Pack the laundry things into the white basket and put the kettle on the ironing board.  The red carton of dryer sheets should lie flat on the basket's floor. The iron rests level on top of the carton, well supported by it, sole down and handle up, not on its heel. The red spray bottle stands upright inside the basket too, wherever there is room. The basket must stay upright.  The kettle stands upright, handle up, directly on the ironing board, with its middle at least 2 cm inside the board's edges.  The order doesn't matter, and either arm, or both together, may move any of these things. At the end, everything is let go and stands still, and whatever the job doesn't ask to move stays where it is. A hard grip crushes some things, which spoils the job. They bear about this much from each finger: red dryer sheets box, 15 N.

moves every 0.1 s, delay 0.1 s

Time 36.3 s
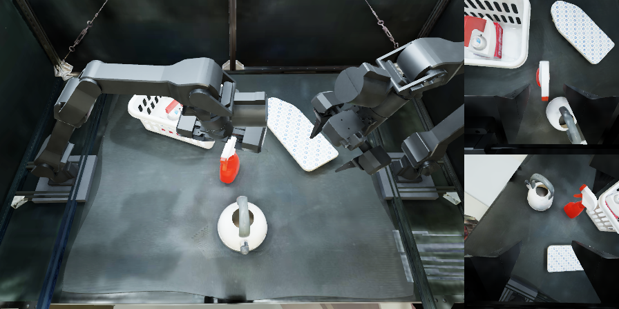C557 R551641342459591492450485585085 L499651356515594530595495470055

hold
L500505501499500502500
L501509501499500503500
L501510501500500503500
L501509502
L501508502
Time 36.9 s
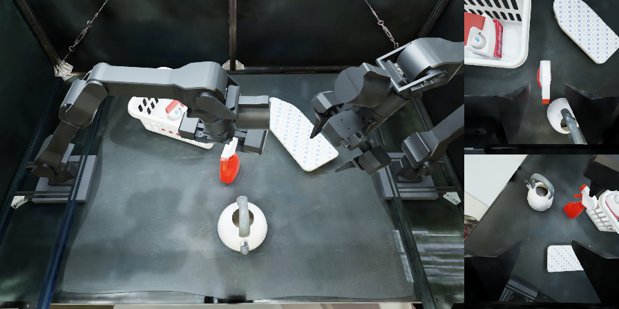C557 R551641342459591492450485585085 L499654357511595530596498471055

L501508503500500501500
L501507502
L501506501
L501506501
L501505502
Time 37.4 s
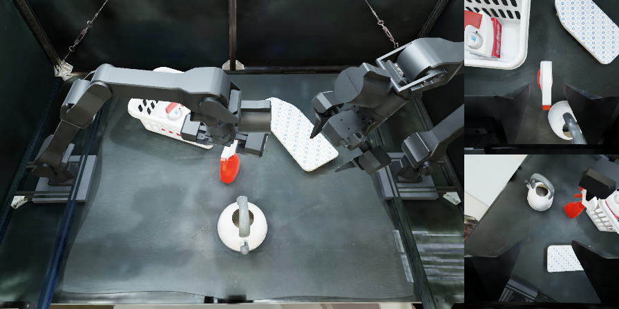C557 R551641342459591492450485585085 L500658358510595530596499471055

L501505501
L501503501
L500504500
L500504502
L501503502
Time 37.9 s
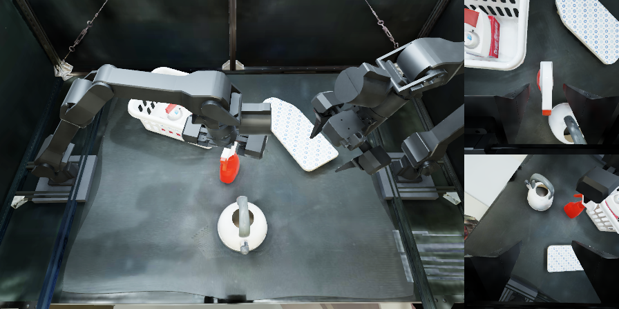C557 R551641342459591492450485585085 L500660359510595530596499471055

L500504501
L500504501
L501504501
L501504501
L501503501
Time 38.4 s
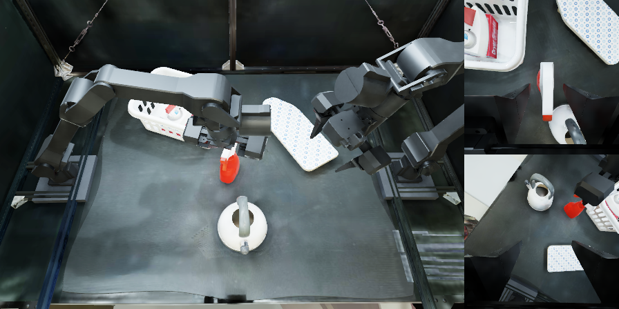C557 R551641342459591492450485585085 L500662359510595530596499471055

L500503501
L500501501500500501492
L500500500500500501492
L500500499500500500485
L500500499499500500485
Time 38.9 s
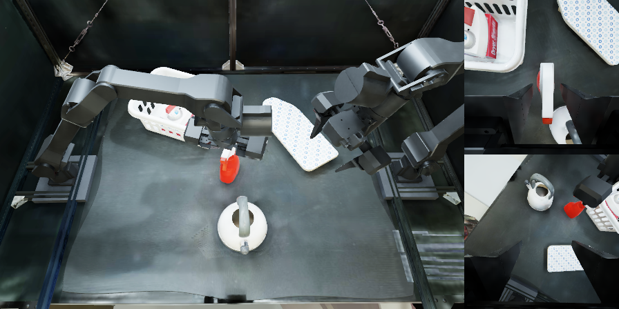C557 R551641342459591492450485585085 L500663360509595530596500471041

L500500500500500500485
L500499499500501500485
L500500500500500500485
L500500500500500500487
L500500500500500500488
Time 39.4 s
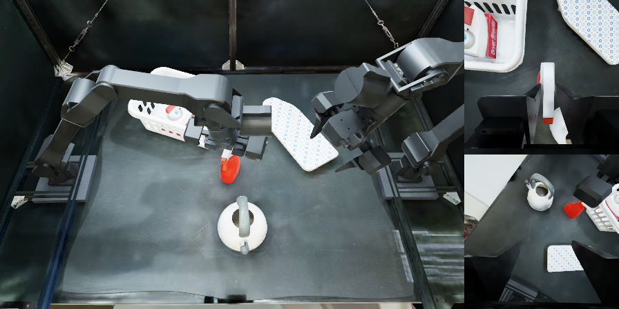C557 R551641342459591492450485585085 L500663360509595530596500471019

L500500500500500500488
L500500500500500500492
L500500500500500500492
L500500499500500500492
hold
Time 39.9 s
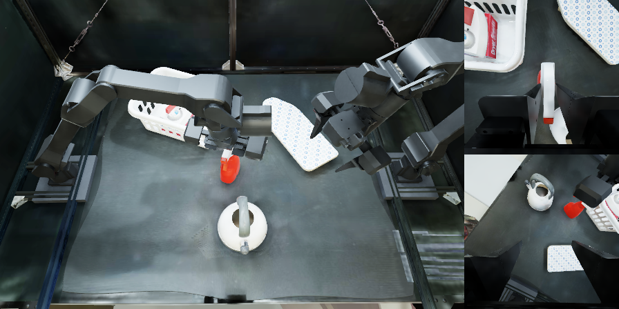C557 R551641342459591492450485585085 L500663360509595530596500471019

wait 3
L501478511500498494490
L496430536502492483490
L485391554503487474490
L479403547504488477490
L485454522502495489490
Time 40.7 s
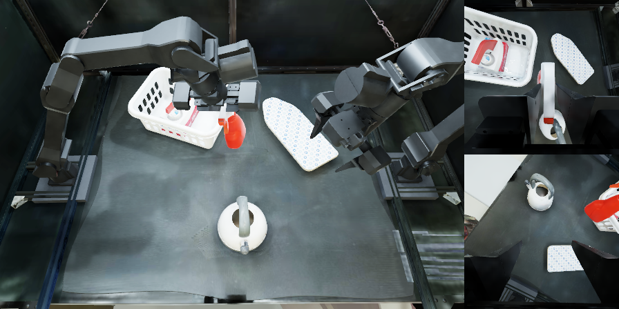C557 R551641342459591492450485585085 L498634374528589535596477482019

L497492503
L500503499
hold
hold
hold
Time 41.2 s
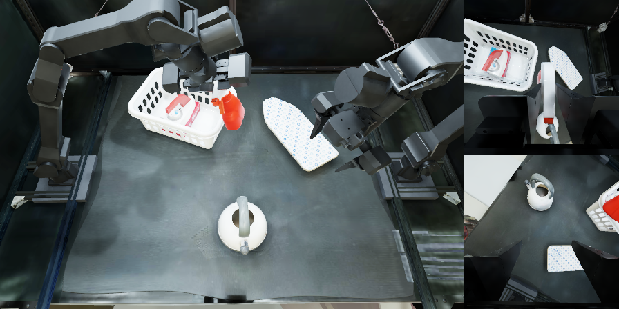C557 R551641342459591492450485585085 L495628377532588536595472484019

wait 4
L494503515500498503490
L477510547500495510490
L460515570498493515490
L462514559497494513490
L481508526498498506490
L497502503
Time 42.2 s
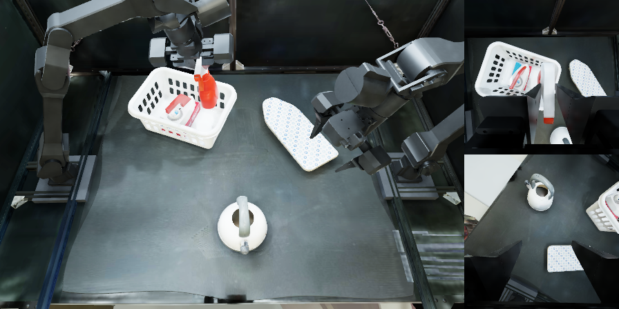C557 R551641342459591492450485585085 L482632399515592536599487492019

L501500498
hold
hold
hold
hold
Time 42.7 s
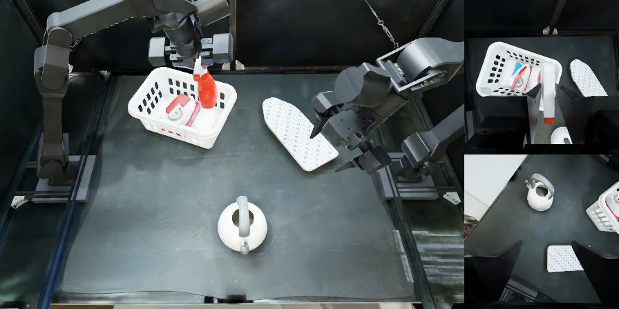C557 R551641342459591492450485585085 L482633399515592535599487491019

L500507500500500502490
L500513499499500503490
L500515499498500503490
L501515500498499503490
L501515499498500503490
L501513499499500503490
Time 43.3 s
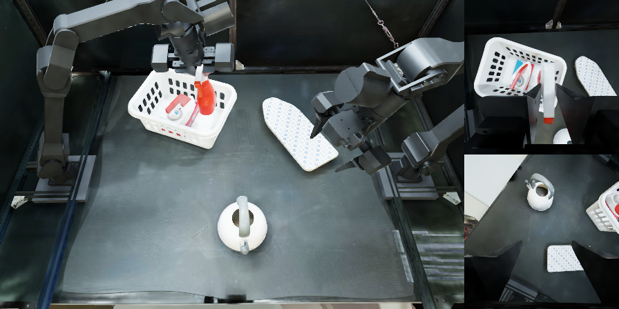C557 R551641342459591492450485585085 L482639399510594533599492492019

L501514499499500503490
L500514500
L500515500499500502490
L501514500499500502490
L501513500
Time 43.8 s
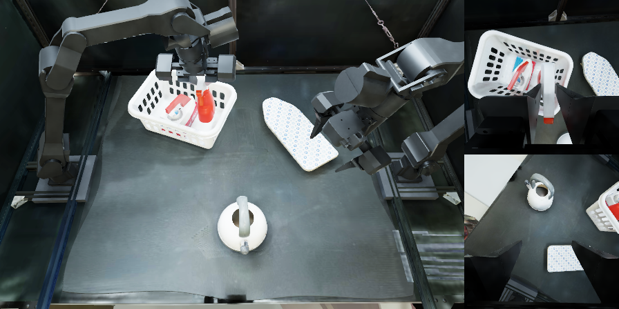C557 R551641342459591492450485585085 L482646399506595531600496492019

L500513500499500502490
L500508500
L500507500
L501509500
L500510501
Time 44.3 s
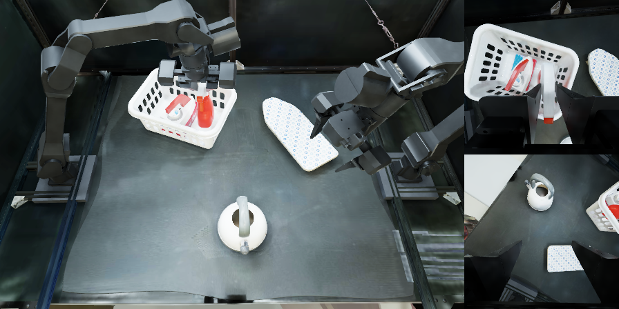C557 R551641342459591492450485585085 L482652398504595530600499492019

L501508500
L501507500
L501507500
L500506500
L501504499
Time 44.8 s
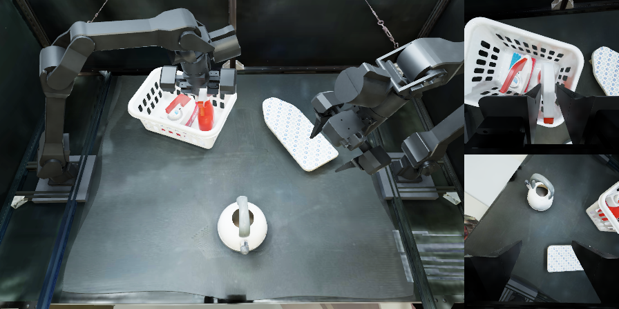C557 R551641342459591492450485585085 L482656399504595530600499492019

L500504500
L500504500
L501504500
L501504500
L500504500
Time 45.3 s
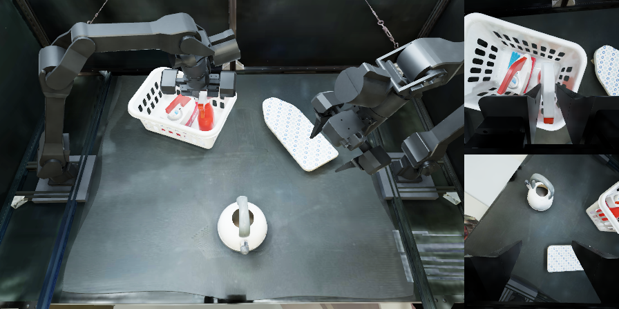C557 R551641342459591492450485585085 L482658399504595530600499492019

L500503500
L501502499
L500504500
L500504501
L501504500
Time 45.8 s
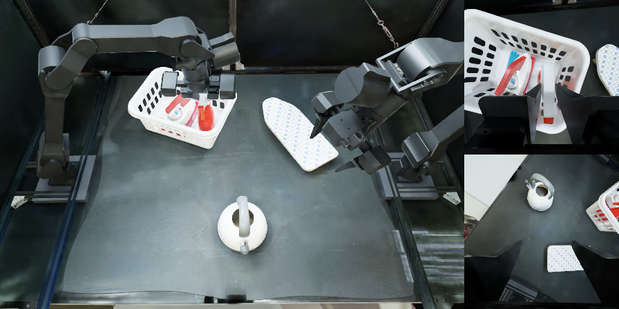C557 R551641342459591492450485585085 L482660398504595530600499492019

L501504499
L500503499
L500501501
hold
hold
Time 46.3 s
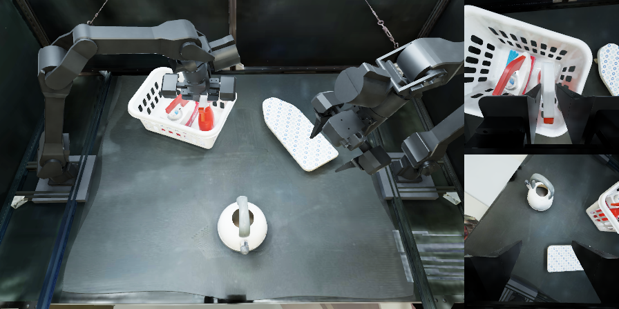C557 R551641342459591492450485585085 L482662398504595530600498492019

hold
L500500499500500500526
L500500500500500500526
L500500501500500500518
hold
hold
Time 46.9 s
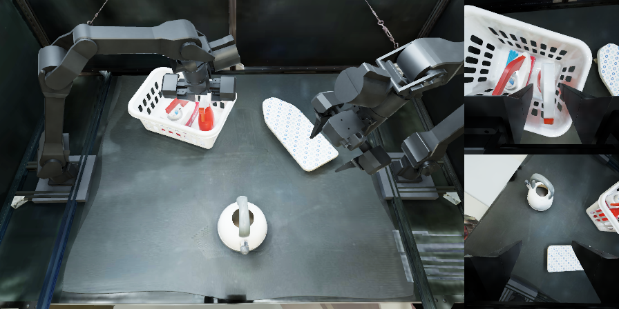C557 R551641342459591492450485585085 L482662399504595530600498492044

hold
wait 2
L499494499
L499488498
L499485497
L499485498
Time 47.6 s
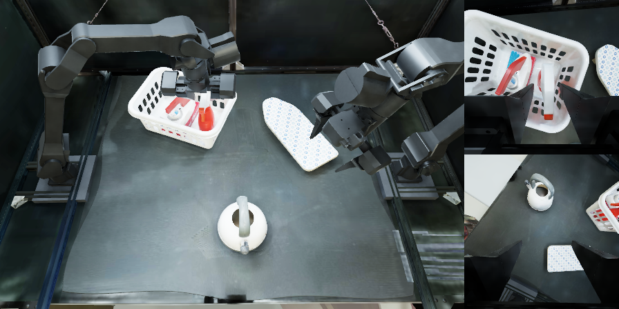C557 R551641342459591492450485585085 L482659398504595530600498492044

L499485498
L499485497
L499488498
L499488498
L500486497
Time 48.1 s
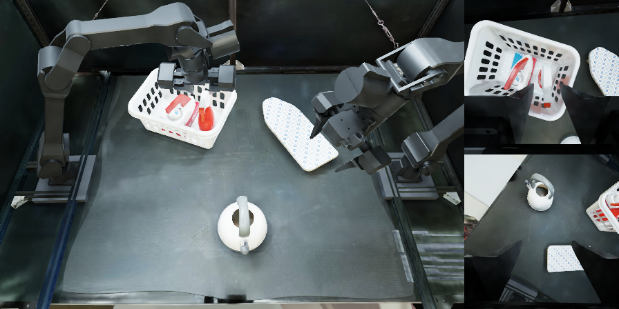C557 R551641342459591492450485585085 L482652397504595530600498492044

L500485497
L500489498
L499496499
hold
hold
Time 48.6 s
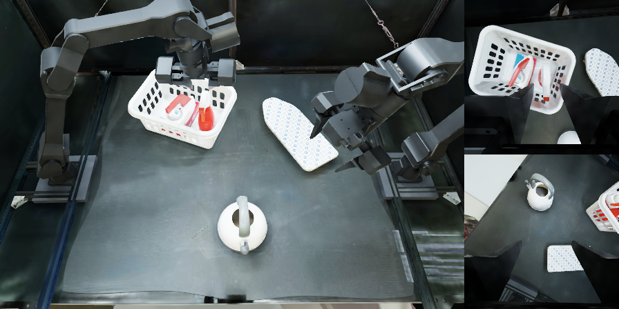C557 R551641342459591492450485585085 L482647396504595530600498492044

hold
hold
L498500502498498498500
L492503508493495494500
L486504514488491489500
L482504516486490486500
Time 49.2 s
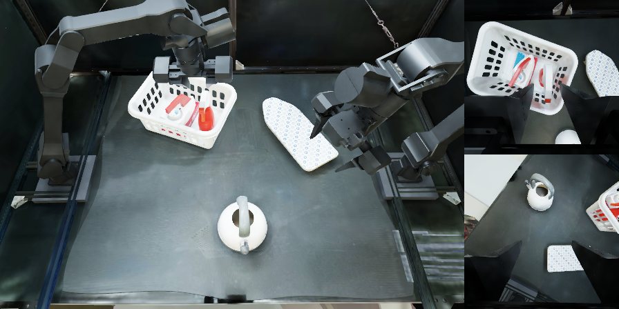C557 R551641342459591492450485585085 L480648399508596525600493497044

L483503514488491486500
L488501509492494490500
L495500503497497496500
hold
hold
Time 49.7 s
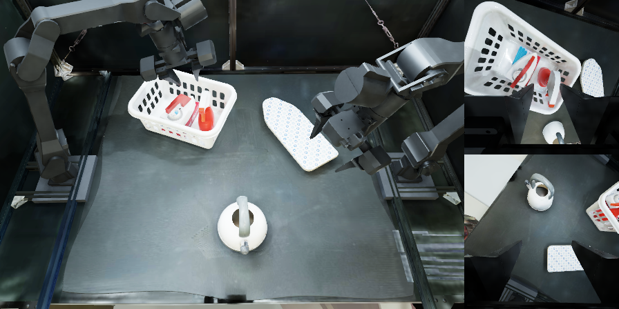C557 R551641342459591492450485585085 L474649403521597512597477511044

hold
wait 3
R498500499501499500500
R492498497502496499500
R484496493504490498500
R476495490506485497500
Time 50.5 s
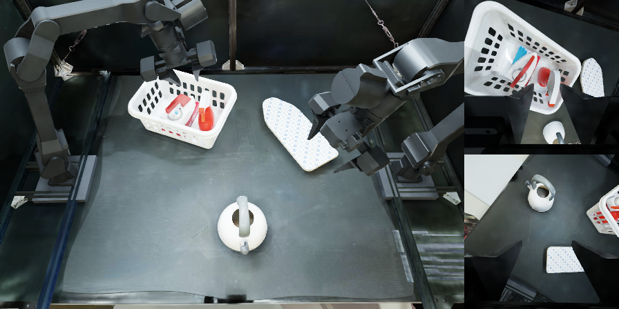C557 R549641341460591492446484583085 L474649403521597512597477511044

R469497487507481496500
R464500484507478496500
R460504482507476496500
R459509481507474495500
R458514480507473495500
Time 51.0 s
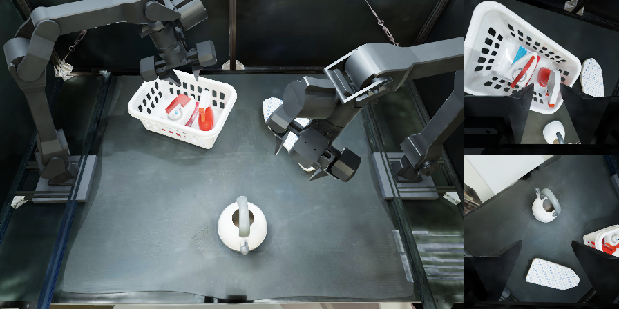C557 R532641333470595490419481556085 L474649403521597512597478511044

R460520479506473495500
R463524480505474496500
R468527482504476496500
R473526485503479497500
R479524487503482497500
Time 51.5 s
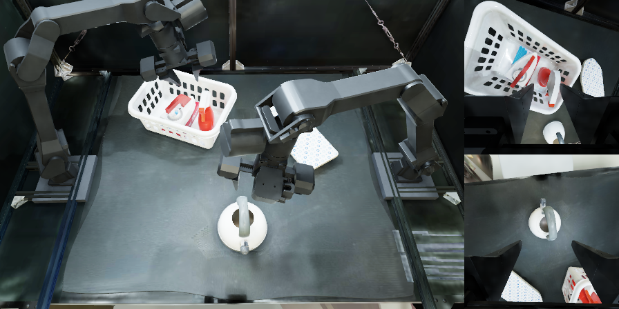C557 R513653323484598487402486514085 L474649403521597512597478511044

R485519491502487498500
R492511494501492499500
R497504499500497500500
hold
hold
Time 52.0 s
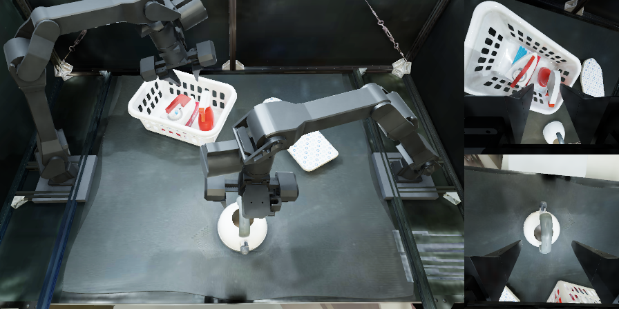C557 R509661320489599487401489497085 L474649403521597513597478511044

hold
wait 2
R499503500500500500492
R499506500501500499492
R499507499501500499485
R499505500500500499485
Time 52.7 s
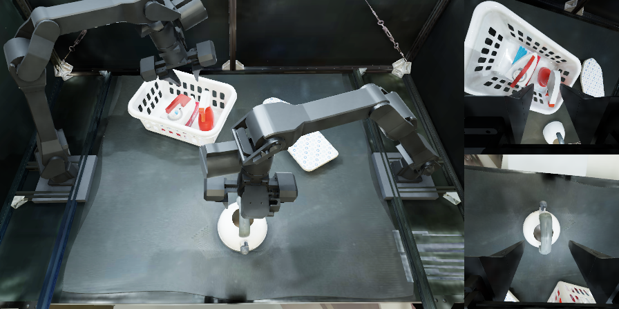C557 R508662320490599487401489497072 L474649403521597513597478511044

R500505499500500500488
R500505499
R500506500
R499503500
R499503499
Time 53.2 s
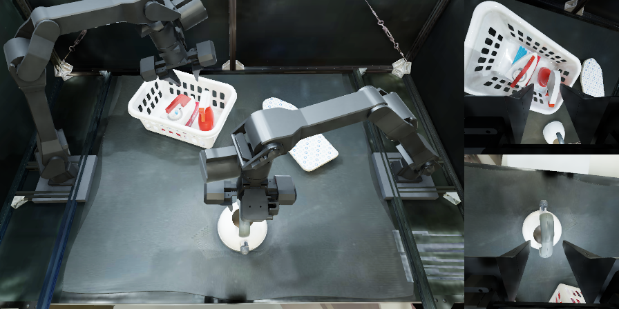C557 R508664320490599487401489497055 L474649403521597513597478511044

R499504499
R499505500
R500506500
R500505499
R500505499
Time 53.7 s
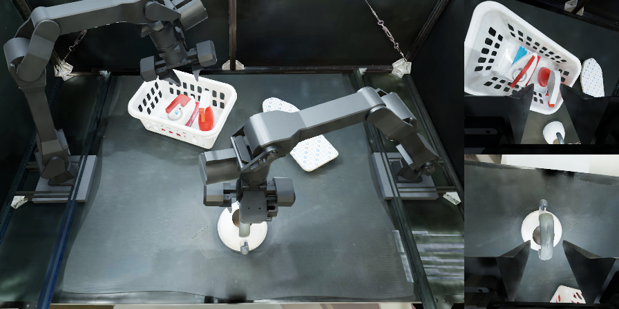C557 R508666319490599487401489497055 L474649403521597513597478511044

R499504500
R499505500
R499504499
R500503499500500499492
R500501500500501499492
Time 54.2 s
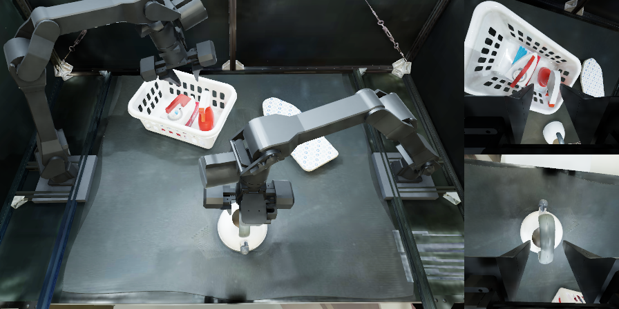C557 R508668319490599487401489497053 L474649403521597513597478511044

R500500501500500500485
R500500501500500500485
R501501499500500500485
R499500500500500500486
R500500500500500500485
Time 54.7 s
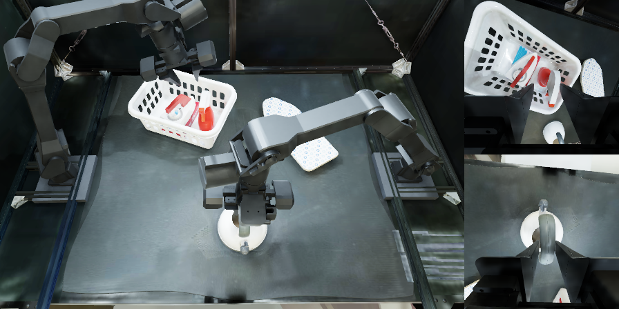C557 R508668319490599487401490497023 L474649403521597513597478511044

R500499500500500500488
R501500500500500500489
R499500500500500500493
R500500500500500500493
R500500500500500500493
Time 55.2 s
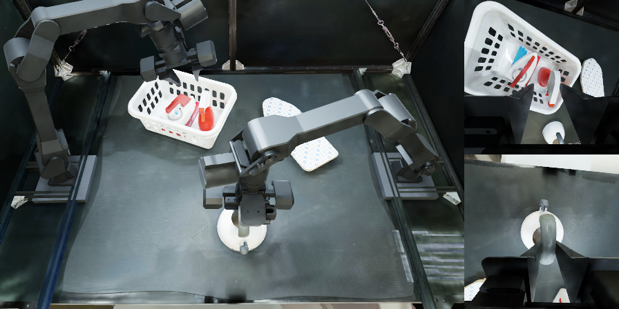C557 R508669319490599487401490497018 L474649403521597513597477511044

hold
hold
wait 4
R500493500
R500480500499500501490
R500475499
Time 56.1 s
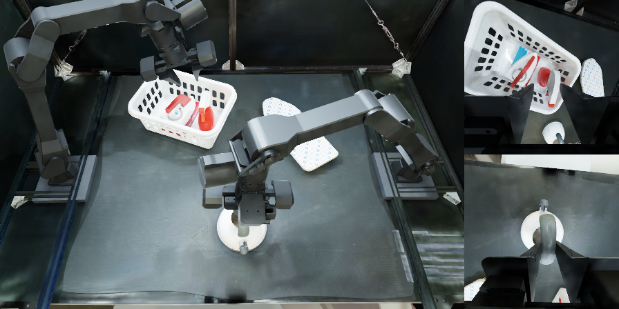C557 R508667319490599487401490497018 L474649403521597513597477511044

R500486499
R501497500
hold
hold
hold
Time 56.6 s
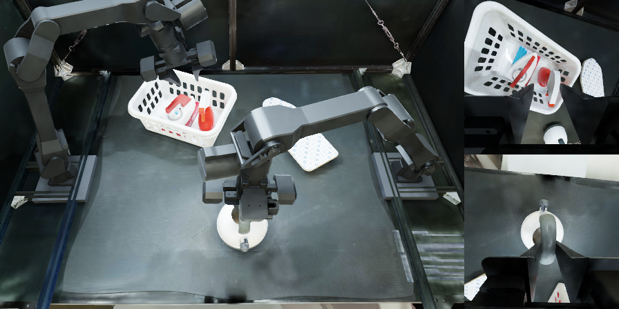C557 R508662319490599487401489497018 L474649403521597513597477511044

hold
R500498507500501501490
R502495529501505501490
R507491556500510500490
R515489580500514499490
R527489594501516499490
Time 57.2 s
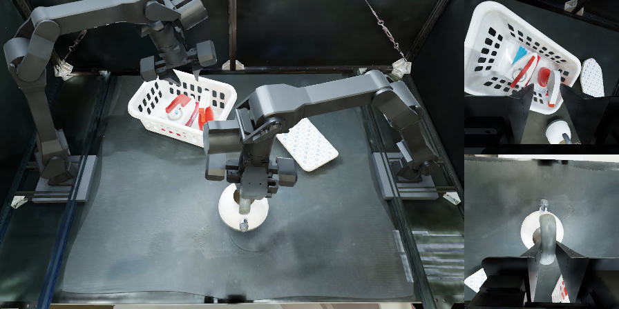C557 R510659334488599488401489507018 L474649403521597513597477511044

R541490596501518499490
R553493591500519499490
R561497580500518498490
R563500564500517499490
R558503546499515499490
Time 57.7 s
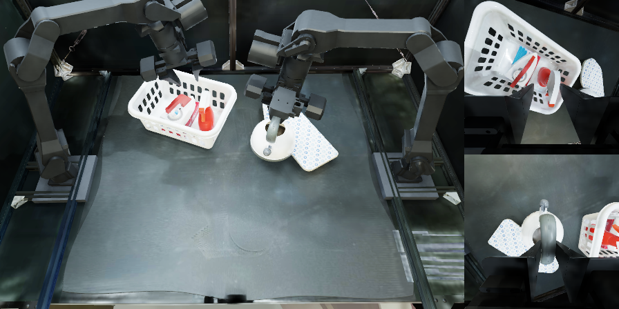C557 R533655379487599492408490538018 L474649403521597513597477511044

R546504531499511499490
R529502516500506500490
R511501505
hold
hold
